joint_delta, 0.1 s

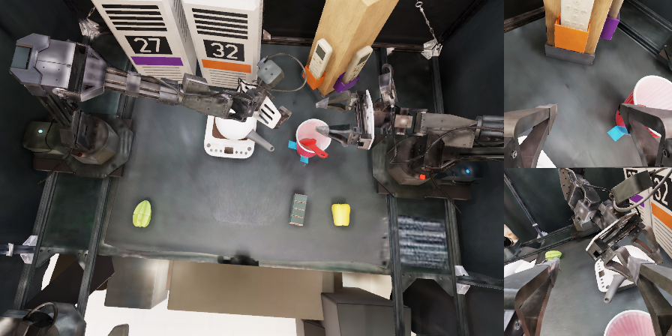R joints -13 -47 71 -28 -24 47, 32 -158 260, 5 100 -8, 93 -8 -36, 68. L joints 5 16 11 51 27 -83, 116 -71 135, 40 -63 -66, -72 -67 20, 69. Camera -266 -15 873, 26 1 -97, 7 -100 1

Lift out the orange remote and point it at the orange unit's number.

L519526445553492511500
